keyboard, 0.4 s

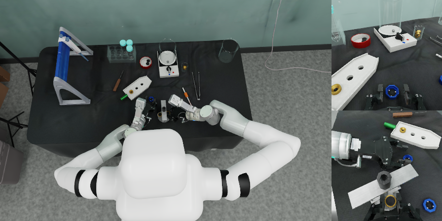R 17 1164 412, -72 64 28, 36 0 93, 22. L -84 1197 495, 31 33 89, 95 -1 -33, 40. Camera 1229, 0 94 34, 100 0 0

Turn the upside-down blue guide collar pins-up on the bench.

R> f11 x6 L> d3 f18 w8 q1 x22
